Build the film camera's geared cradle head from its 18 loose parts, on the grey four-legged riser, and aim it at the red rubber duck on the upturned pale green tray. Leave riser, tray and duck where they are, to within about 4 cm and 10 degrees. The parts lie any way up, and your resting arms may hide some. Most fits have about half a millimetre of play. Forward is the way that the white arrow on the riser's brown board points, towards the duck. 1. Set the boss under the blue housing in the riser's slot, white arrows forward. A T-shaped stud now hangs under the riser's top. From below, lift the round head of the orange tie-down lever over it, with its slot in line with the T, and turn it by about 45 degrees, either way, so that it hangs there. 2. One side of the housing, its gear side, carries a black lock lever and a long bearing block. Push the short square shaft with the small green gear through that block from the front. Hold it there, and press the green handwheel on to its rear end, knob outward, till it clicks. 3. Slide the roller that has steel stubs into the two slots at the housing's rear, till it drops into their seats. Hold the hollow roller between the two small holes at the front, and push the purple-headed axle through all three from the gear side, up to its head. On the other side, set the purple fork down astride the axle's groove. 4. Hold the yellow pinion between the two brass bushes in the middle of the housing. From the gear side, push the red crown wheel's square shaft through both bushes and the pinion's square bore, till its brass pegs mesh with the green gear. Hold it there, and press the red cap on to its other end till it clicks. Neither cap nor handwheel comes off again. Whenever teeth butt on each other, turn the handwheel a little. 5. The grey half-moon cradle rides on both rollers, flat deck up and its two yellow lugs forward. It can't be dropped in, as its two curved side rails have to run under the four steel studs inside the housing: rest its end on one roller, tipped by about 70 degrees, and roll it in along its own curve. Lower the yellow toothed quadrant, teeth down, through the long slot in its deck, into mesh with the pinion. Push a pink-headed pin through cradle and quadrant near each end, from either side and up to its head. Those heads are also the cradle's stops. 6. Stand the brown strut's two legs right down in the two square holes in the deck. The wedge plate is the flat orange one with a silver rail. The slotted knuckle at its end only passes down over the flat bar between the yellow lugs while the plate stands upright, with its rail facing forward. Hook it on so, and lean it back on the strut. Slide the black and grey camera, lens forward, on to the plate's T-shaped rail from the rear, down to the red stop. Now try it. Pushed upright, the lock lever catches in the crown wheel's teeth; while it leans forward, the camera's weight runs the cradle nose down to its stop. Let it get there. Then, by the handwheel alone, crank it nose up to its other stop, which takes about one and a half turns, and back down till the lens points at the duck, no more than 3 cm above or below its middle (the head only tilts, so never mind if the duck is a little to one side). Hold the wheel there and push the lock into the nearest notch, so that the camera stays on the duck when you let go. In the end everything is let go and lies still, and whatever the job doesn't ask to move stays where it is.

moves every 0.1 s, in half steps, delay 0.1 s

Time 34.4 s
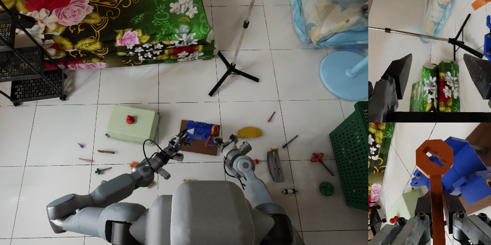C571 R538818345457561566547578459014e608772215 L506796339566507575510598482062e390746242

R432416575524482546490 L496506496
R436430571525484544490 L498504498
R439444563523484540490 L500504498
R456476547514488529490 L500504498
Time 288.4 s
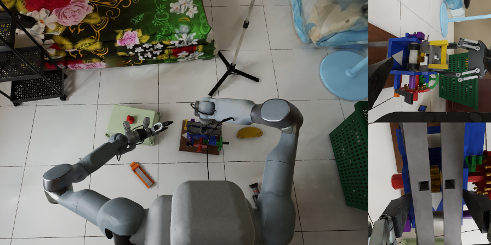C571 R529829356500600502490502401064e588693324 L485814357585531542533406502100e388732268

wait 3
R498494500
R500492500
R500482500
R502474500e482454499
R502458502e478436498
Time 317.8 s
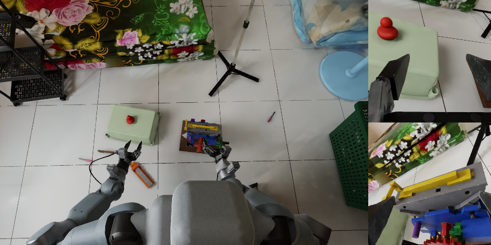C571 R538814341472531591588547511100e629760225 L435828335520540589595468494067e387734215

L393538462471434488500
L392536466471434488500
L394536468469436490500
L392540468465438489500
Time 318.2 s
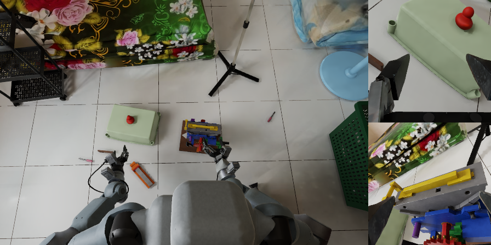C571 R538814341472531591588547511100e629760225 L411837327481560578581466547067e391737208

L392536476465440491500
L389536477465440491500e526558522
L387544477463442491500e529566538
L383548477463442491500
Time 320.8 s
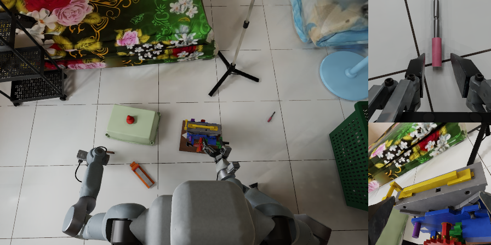C571 R538814341472531591588547511100e629760225 L359874318455589508519500598031e403762233

L492512499
L494512500
L494510500
L496508500
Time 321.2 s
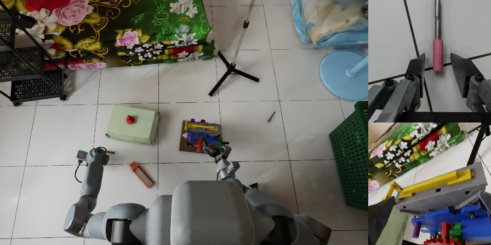C571 R538814341472531591588547511100e629760225 L358876318455589508519501598031e404762235

L496504500500498500470
L498502500500498500470
L500502500500500500482
L500500498500500500490
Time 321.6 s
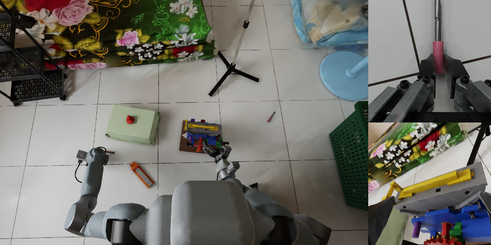C571 R538814341472531591588547511100e629759225 L357877318455589508519500598012e404763235

L500500498500500500490
L500500498500500500490
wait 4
R491496487507490490500 L500484498
R482492477514482479500 L500468498
R473494456519470463500 L532446506504510496490
R466492443526462454500 L567436511509518491490
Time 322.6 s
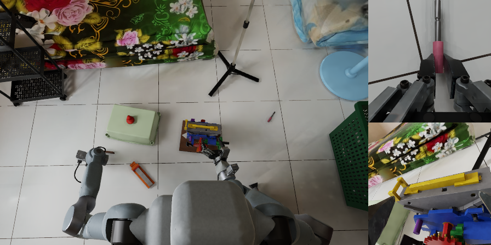C571 R536811338466527590591535523100e631758226 L359873317456589509520500598012e403761232

R468490443524464456500 L601444512511526487490
R470492450521468462500 L615452513513532487490
R477490464516476471500 L623458512513532485490
R484494475512484479500 L622458509513532485490e496478450
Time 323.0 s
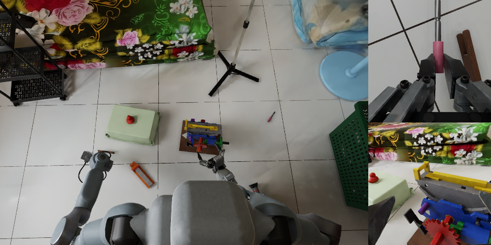C571 R529809328452524585587501549100e636752227 L378862319467592523537490593012e398754221

R491494487507492490500 L619458511513532485490e500482454
R498498496 L622460509513530485490
L622460509513532485490
L622458509513532487490
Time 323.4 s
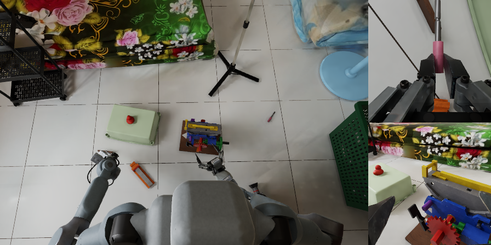C571 R528809325450524583584494553100e638751228 L403855321484591537555477581012e397749212

L620460509511532487490
L624462508511532485490
L620462509513532485490e503498488
L622464507513532485490e507504490
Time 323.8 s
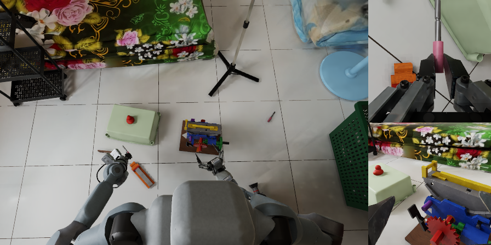C571 R528809325449524583584494553100e638750228 L428847323503588547568464563012e395745210

L622464507511530485490
L624464508511530485490
L623462512513532485490
L623462512513532485490
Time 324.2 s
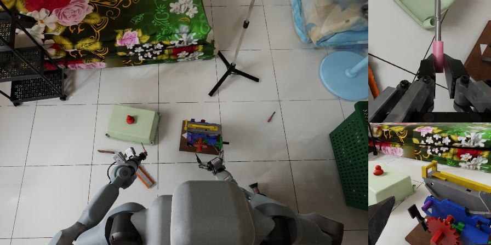C571 R528809325449524583584494553100e638750228 L455839324526582551577450540012e397747210

L623462512513530485490e517528515
L623462512513530485490e521534518
L623462514513530483490
L621462515513530485490
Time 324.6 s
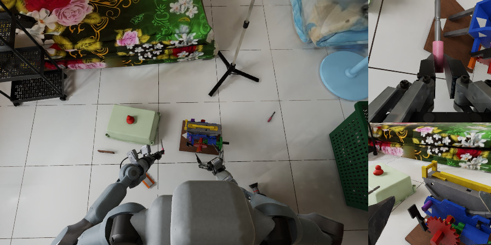C571 R528809325449524583584494553100e638750228 L481831325547573550577439518012e399753214

L619466515513530485490
L621466515513530485490
L597478520511524489490e513530561
L578486524507518490490e509522565
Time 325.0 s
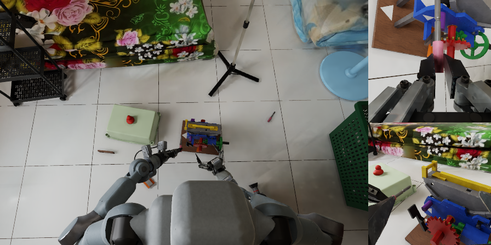C571 R528809325449524583584494553100e638750228 L502826327562564545572431499012e403759221

L540500525504510498490
L518504523
L505506514
L500502506e493496513
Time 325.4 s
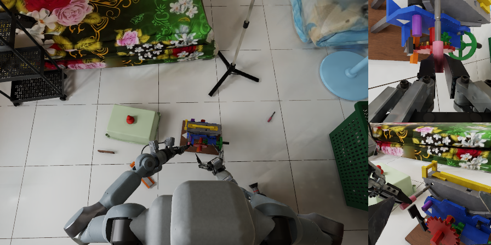C571 R528809325449524583584494553100e638750228 L509825331566561543570429492012e404762229

Le491494511
L498500504
L500498504
L500498504
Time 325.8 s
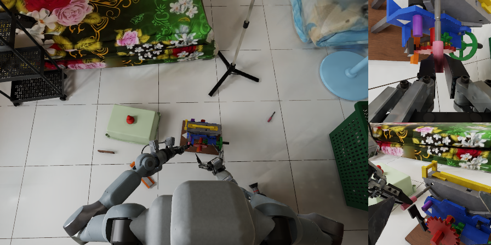C571 R528809325449524583584494553100e638750228 L510825331566562543571430493012e404762230

L500500504
L500498504
L500498504
L500498504
L500498504
L500498504
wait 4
L500500504
L502500506498498498490
L502502506
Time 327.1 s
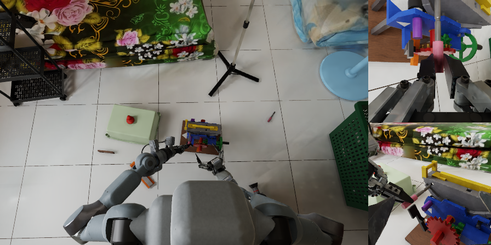C571 R528809325449524583584494553100e638750228 L510825332566561543570429493012e404762231

L500502506e486490519
L497500508e482486525
L496504504
L500504504
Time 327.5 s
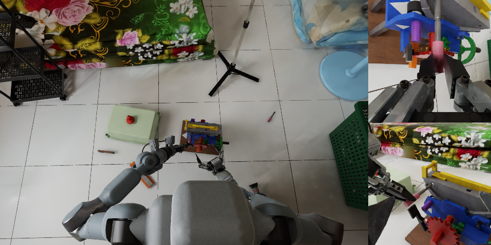C571 R528809325449524583584494553100e638750228 L510825333566561543570429493012e402761234

L498504506
L499502508
L501502508e492494519
L501500510e492492523
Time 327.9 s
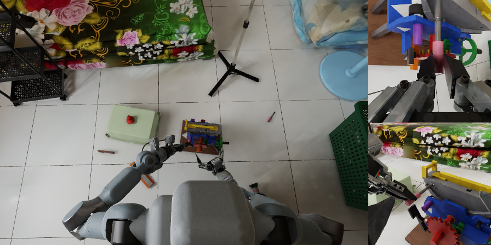C571 R528809325449524583584494553100e638750228 L510825334566561543570429494012e402761235

L499500512
L499500510
L500500504
hold
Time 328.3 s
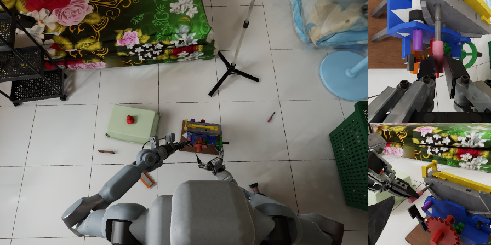C571 R528809325449524583584494553100e638750228 L510825336566561543570429493012e402760238

hold
hold
L502502504
L501500512
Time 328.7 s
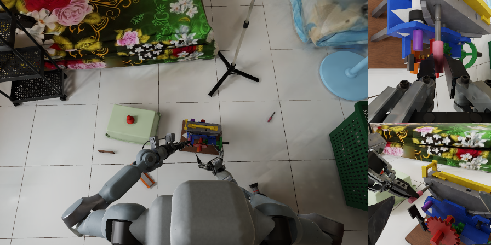C571 R528809325449524583584494553100e638750228 L510825336566561543570429493012e402760238

L501500514
L499500514
L499500512500500502490e494494522
L499498510e492492521
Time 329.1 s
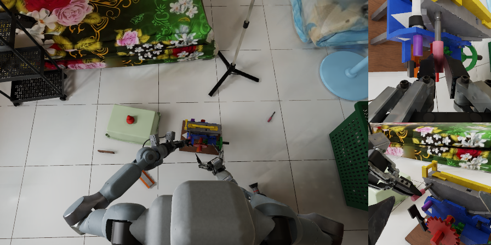C571 R528809325449524583584494553100e638750228 L510825339566561543570429494012e402761240

L499498510
L500500506
hold
hold
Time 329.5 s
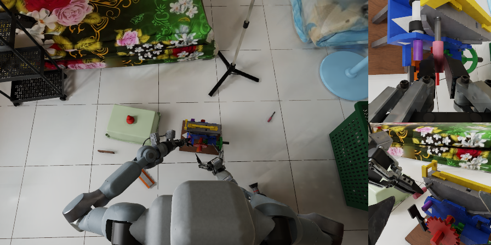C571 R528809325449524583584494553100e638750228 L510825340566562543571430494012e402760242

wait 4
L500500506
L501500512
L501500512
L501500512
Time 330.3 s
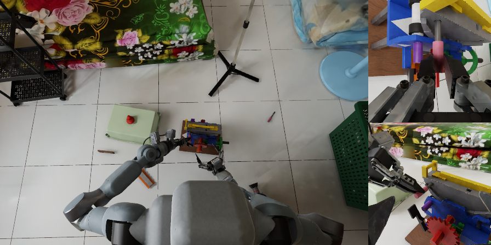C571 R528809325449524583584494553100e638750228 L510825341566562543571430493012e402760243

L499498514500498498490
L499498512e493492517
L499498512e492490519
L497500508
